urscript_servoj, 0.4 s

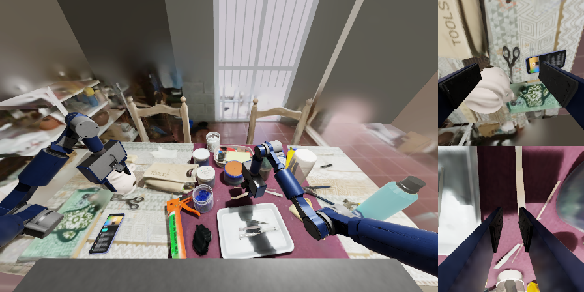R joints -53 97 73 -69 4 104 -87, 538 -163 53, 4 -1 -100, 96 28 3, 22. L joints -130 -62 117 -102 -46 121 64, 508 440 197, 1 0 -100, -99 16 -1, 86. Torso joints 554. Base. Camera 115 1 719, 78 0 -63, 0 -100 1
servoj([-0.9281, 1.6974, 1.2720, -1.2008, 0.0616, 1.8175, -1.5185]) # right
rq_move(190) # right
servoj([-2.2617, -1.0865, 2.0481, -1.7744, -0.8012, 2.1198, 1.1097]) # left
rq_move(0) # left
set_torso([0.554])
set_base([0.000, 0.000, 0.0000])

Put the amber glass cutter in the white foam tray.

servoj([-0.8630, 1.7714, 1.4042, -1.0250, -0.0458, 1.7524, -1.7154]) # right
rq_move(197) # right
set_base([0.000, 0.000, 0.0001])
